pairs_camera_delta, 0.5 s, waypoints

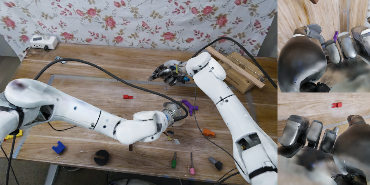R 56 -62 964, -89 27 38, -31 27 -91, 33, tips 30 -137 246, 30 -180 245, 29 -143 144, 51 -138 138, 63 -148 117. L 118 122 917, -30 16 94, 80 -49 34, 32, tips -44 149 230, -43 192 230, -14 157 133, 6 159 130, 23 168 117. Camera 891, 0 -60 -80

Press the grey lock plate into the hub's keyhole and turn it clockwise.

R: position x=+0 y=+0 z=+0 grip=+2 thumb thumb_x=+0 thumb_y=+0 thumb_z=+0 index index_x=+0 index_y=+1 index_z=+0 | L: position x=-79 y=-34 z=-56 rotation rx=-6.3 ry=-2.5 rz=-31.4 grip=-32
